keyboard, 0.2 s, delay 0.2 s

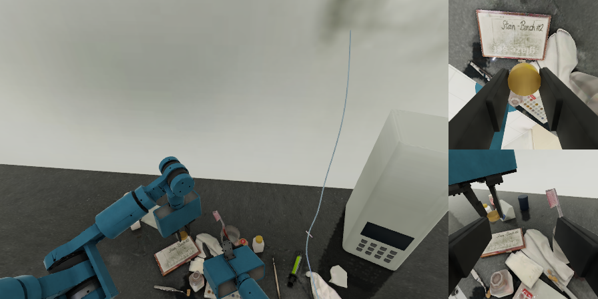R -22 614 389, -46 31 83, 89 15 44, 64. L -136 652 449, 2 100 1, 76 -2 65, 28. Base. Camera 802, 0 55 83, 100 -1 0

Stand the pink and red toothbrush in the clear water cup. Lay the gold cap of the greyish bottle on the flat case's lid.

L> a5 f8 s2 q1 x6 B 0 0 0.2
